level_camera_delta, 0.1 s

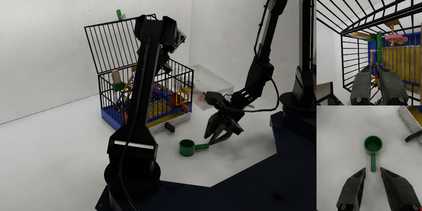R 168 623 869, -61 79 -11, -18 0 98, 33. L -71 500 1057, -65 76 -3, 66 59 46, 6. Camera 668, 0 50 87, 100 0 0

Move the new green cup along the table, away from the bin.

R490511500500499502501 L499514499498500501494
